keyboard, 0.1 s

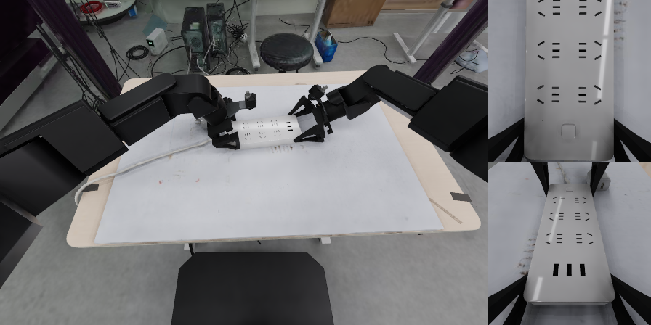R 143 448 373, -84 53 -11, -14 -1 99, 84. L -29 449 350, 43 90 6, 14 0 -99, 84. Base. Camera 469, 0 87 50, 100 0 0

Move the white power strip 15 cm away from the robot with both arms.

R> x20 L> x19
